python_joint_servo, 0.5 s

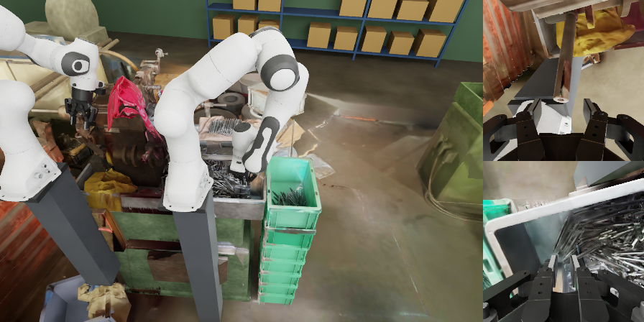R joints -86 50 16 -142 -147 164 -139, 172 -516 185, 7 -4 -100, 24 97 -2, 17. L joints 9 -39 -56 -166 -30 111 -50, 166 173 480, -31 27 -91, -20 -96 -21, 50. Camera -751 -565 1117, 75 5 -65, 7 -100 1
right.servo_j([-1.502, 0.875, 0.276, -2.471, -2.565, 2.862, -2.428])
right.gripper.move(0.017)
left.servo_j([0.149, -0.686, -0.972, -2.897, -0.525, 1.933, -0.865])
left.gripper.move(0.050)

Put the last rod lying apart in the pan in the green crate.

right.servo_j([-1.498, 1.096, 0.276, -2.309, -2.633, 2.880, -2.573])
